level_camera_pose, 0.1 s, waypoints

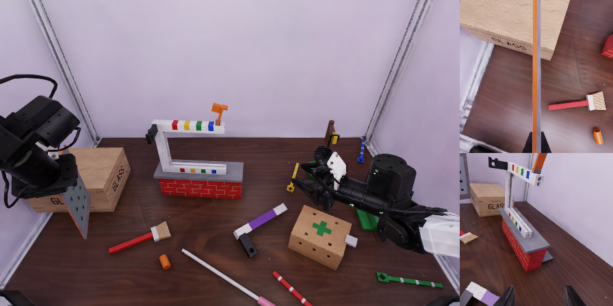R 166 444 452, -77 14 63, 59 -24 77, 45. L -365 411 388, -18 88 44, 95 4 31, 4. Camera 663, -1 64 77, 100 1 0
R541611363423514563559476577045 L409603347482588544595504531004

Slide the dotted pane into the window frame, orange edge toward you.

R529603359411491544543455578045 L421600347514591540589471536000
